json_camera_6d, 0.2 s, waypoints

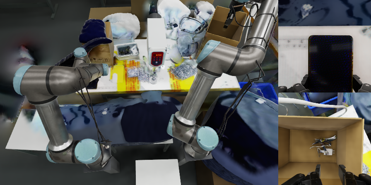R 570 -446 1094, 1 50 87, -41 79 -45, 40. L -362 -99 1311, 2 49 87, -100 2 1, 83. Camera 1096, -2 -49 -87
{"right": {"position": [0.570, -0.446, 1.094], "rotation": [0.912, 0.353, -0.210, -0.411, 0.792, -0.451], "gripper": 0.040}, "left": {"position": [-0.362, -0.099, 1.311], "rotation": [0.016, 0.872, -0.490, -1.000, 0.023, 0.010], "gripper": 0.083}}

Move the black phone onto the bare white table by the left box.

{"right": {"position": [0.570, -0.447, 1.094], "rotation": [0.912, 0.354, -0.210, -0.411, 0.792, -0.451], "gripper": 0.040}, "left": {"position": [-0.362, -0.098, 1.313], "rotation": [0.015, 0.872, -0.489, -1.000, 0.022, 0.009], "gripper": 0.071}}
